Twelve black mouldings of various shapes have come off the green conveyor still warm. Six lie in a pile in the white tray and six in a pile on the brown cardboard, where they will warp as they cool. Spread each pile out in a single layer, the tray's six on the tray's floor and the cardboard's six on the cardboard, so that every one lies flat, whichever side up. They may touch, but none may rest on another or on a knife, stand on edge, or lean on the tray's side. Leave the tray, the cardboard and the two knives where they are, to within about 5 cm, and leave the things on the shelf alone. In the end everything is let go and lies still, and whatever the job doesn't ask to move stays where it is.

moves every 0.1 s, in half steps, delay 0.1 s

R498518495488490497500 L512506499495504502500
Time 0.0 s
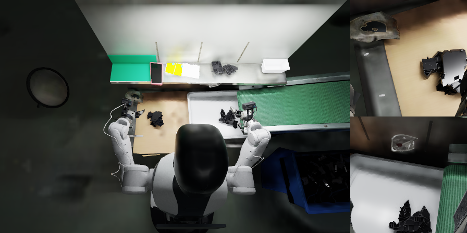C572 R603745355477528593597500524121e595770236 L430770359523555580596500472120e431765239

R496538489475480493500 L522512499487508505500
R501544489470478488494 L529512500485510504494
R501542489471476486494 L528510502487510505494
R499544488471476486493e595452501 L527512499486510507493e466486521
R501544489471476486500e600442499 L529512500486512507500e457482522
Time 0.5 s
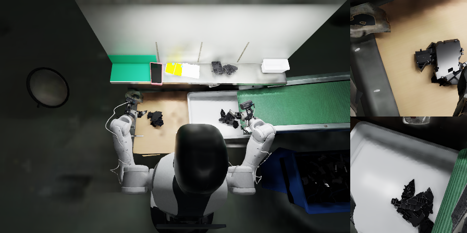C572 R601755352463551578590500543114e609764239 L437774358527566570594500465114e427764243

R500552487471476482494 L527514499485512508495
R500550487473476483500 L527514499484510506500
R497546488473476483495e575432515 L529512500486510507495e460478528
R499544488474476481500e580420518 L528512502486510507500e450470527
R504544486477478478495 L522512499487512509495
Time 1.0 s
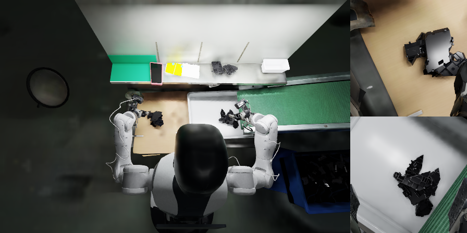C572 R600767348458573553579500561107e627750242 L443777358529576558590500456107e419759249

R501538489482480483500 L521510499490510506500
R499528493484484486500e537446520 L518508500491506505500e465474519
R499514497491492491500e538442509 L511504501495504502500e455468512
R506514496493494492500 L504504502496504505500
R501516494493492492500 L507506499496504505500
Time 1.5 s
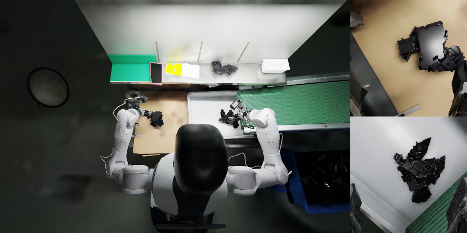C572 R600773346461583540571500570104e636738246 L447779358528581551587500451104e411753254

R500516496493492492500e519462511 L509504500496504503500e470474512
R499512497494492493500e523456513 L507504499496502503500e461466513
R505514494493494492500 L503506499496502505500
R500514496493492492500 L509506500494504504500
R501510498494494495500e507478512 L506502501e478476514
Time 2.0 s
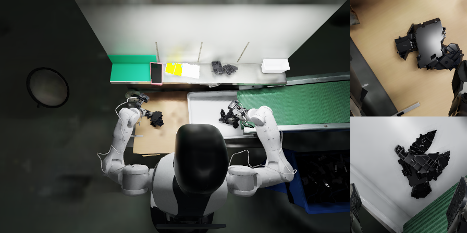C572 R601777345464588532566500575104e639732249 L449780358527584547586500449104e406749256

Re511476505 L504500502e478478505
R504500500 L496500500
hold
hold
hold
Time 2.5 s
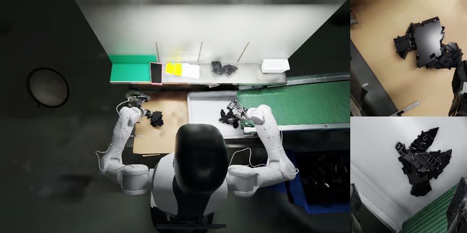C572 R600778345464588530565500576104e640730251 L449780358528584547586500449104e404747258

R504510520 L521506499
R508518535 L537512497
R506520538 L544512496
R502510523e499494517 L525506499e488486507
R502508519e503486512 L522504499e482480509
R509508518 L515506501
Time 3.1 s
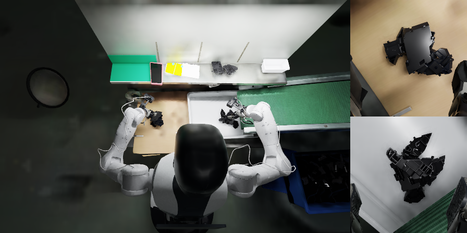C572 R602781352464588530565501576104e637733256 L456783357527584547586500449104e405747259

R507510519 L521506499
R501508516 L518504500
R500508513 L518502500e492490507
R501508512e502490510 L515502501e489486508
R501508512e505488509 L511504501
